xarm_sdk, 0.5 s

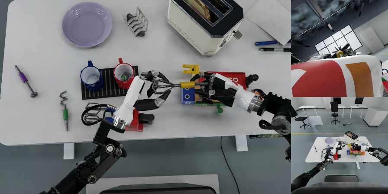R 409 -108 287, 11 91 41, 86 12 -50, 35, tips -51 104 196, -57 159 213, -55 106 159, -75 108 152, -96 111 146. L 405 -35 300, 4 -88 47, 99 11 12, 18, tips 35 116 188, 39 168 196, 42 129 142, 58 138 132, 77 146 123. Camera 166 35 1075, 26 -1 -97, -3 -100 0
right.set_servo_cartesian([409.0, -108.5, 287.4, -50.8, -49.9, -39.1])
right.set_gripper_position(301)
right.move_thumb(-50.7, 104.4, 196.3)
right.move_index(-57.2, 159.3, 213.3)
right.move_middle(-54.6, 106.4, 158.7)
right.move_ring(-75.1, 107.8, 151.8)
right.move_little(-95.5, 111.3, 145.9)
left.set_servo_cartesian([404.9, -35.4, 300.3, 14.6, 60.6, -71.0])
left.set_gripper_position(147)
left.move_thumb(34.6, 116.3, 187.6)
left.move_index(39.0, 168.1, 195.9)
left.move_middle(42.3, 128.9, 142.0)
left.move_ring(57.5, 137.9, 132.0)
left.move_little(77.0, 145.7, 123.0)

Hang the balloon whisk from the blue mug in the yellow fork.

right.set_servo_cartesian([410.1, -96.0, 293.4, -50.7, -49.8, -39.2])
right.set_gripper_position(316)
right.move_thumb(-50.6, 105.2, 196.1)
left.set_servo_cartesian([404.7, -35.5, 300.3, 14.6, 60.7, -71.0])
left.set_gripper_position(0)
left.move_thumb(34.7, 116.0, 187.6)
left.move_index(39.0, 167.7, 195.8)
